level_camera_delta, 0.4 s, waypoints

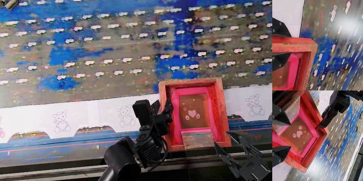R 295 880 -1, -47 56 68, 73 -19 66, 46. L 103 960 135, 27 70 65, 90 -42 7, 34. Camera 994, 0 98 19, 100 0 0

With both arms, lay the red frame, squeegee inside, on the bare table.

R528514522485557512502 L499502499499500500493
